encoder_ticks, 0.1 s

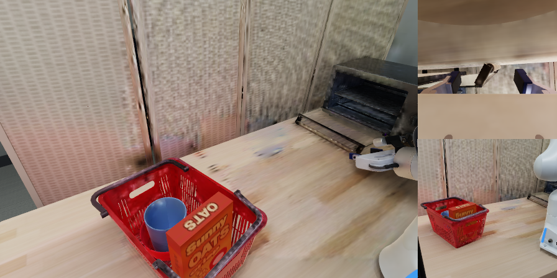R joints -32 35 -28 -154 135 99 -123, 282 -310 24, 89 -21 -41, 26 96 6, 81. Camera 8 477 502, 72 -45 -53, -54 -84 -2
1682,2447,1727,298,3579,3177,643,81

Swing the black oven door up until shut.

1703,2443,1747,322,3607,3218,663,82
